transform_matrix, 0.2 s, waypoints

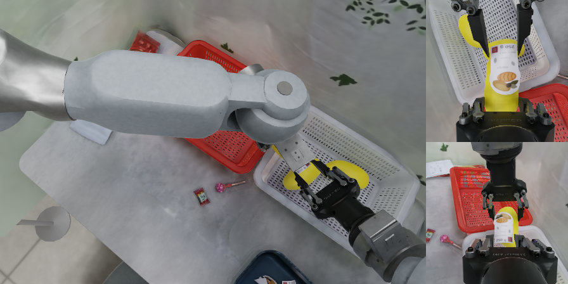R 565 -61 211, 42 64 -64, 91 -33 26, 38. L 618 9 158, 33 -15 -93, -85 38 -37, 60. Camera 352 22 764, 26 17 -95, 57 -82 1
right matrix: 0.040 0.907 0.419 0.565 0.694 -0.327 0.642 -0.061 0.719 0.265 -0.643 0.211; gripper: 0.038
left matrix: -0.411 -0.848 0.334 0.618 -0.911 0.384 -0.149 0.009 -0.002 -0.366 -0.931 0.158; gripper: 0.060

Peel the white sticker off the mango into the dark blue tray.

right matrix: 0.033 0.910 0.414 0.522 0.629 -0.340 0.699 -0.081 0.776 0.238 -0.584 0.195; gripper: 0.000
left matrix: -0.484 -0.812 0.326 0.614 -0.875 0.453 -0.169 -0.020 -0.011 -0.367 -0.930 0.156; gripper: 0.019
